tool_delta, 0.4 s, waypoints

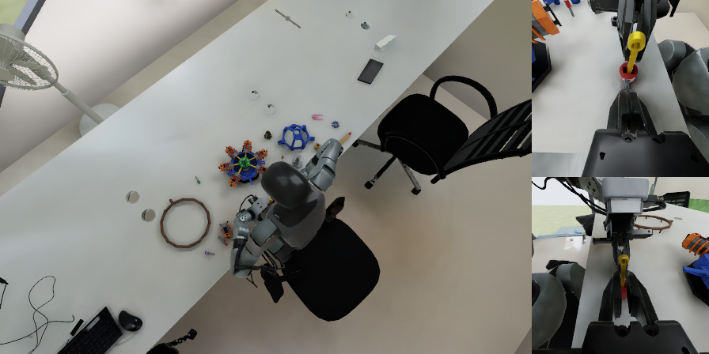R 27 1182 270, -79 28 -55, -57 0 82, 5. L -5 1216 248, 62 61 50, 63 -1 -77, 0. Camera 1235, -1 95 30, 100 1 0

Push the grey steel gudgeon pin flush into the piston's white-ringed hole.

R500500500500500500495 L507502509500501500500
